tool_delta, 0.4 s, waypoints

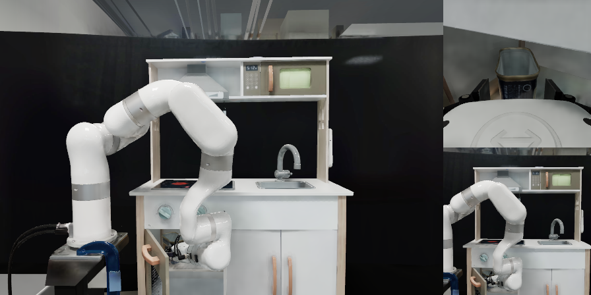R -155 395 986, -51 25 82, 85 0 53, 77. Camera 450, 0 4 100, 100 1 0

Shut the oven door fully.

R495500468500500500501
